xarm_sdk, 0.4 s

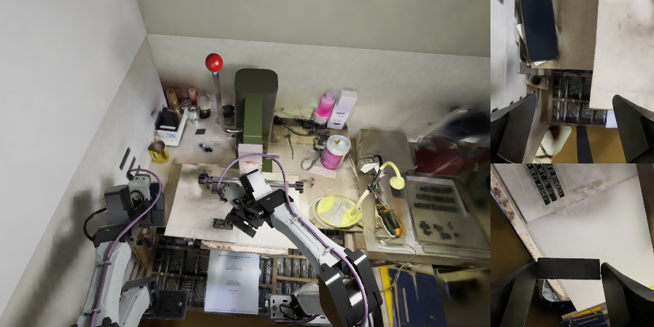R 245 -61 107, 25 36 -90, 89 -45 6, 69. L 253 268 114, 70 0 -71, 0 -100 1, 87. Camera -83 -37 947, 54 0 -84, 4 -100 2
right.set_servo_cartesian([244.7, -60.5, 107.2, 176.1, -25.5, 64.7])
right.set_gripper_position(679)
left.set_servo_cartesian([253.3, 267.6, 114.0, 179.5, -44.7, 0.3])
left.set_gripper_position(847)

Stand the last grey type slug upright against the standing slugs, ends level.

right.set_servo_cartesian([239.7, -33.9, 113.0, 175.9, -7.8, 104.8])
right.set_gripper_position(579)
left.set_servo_cartesian([253.1, 267.4, 113.8, 179.5, -44.6, 0.3])
left.set_gripper_position(848)
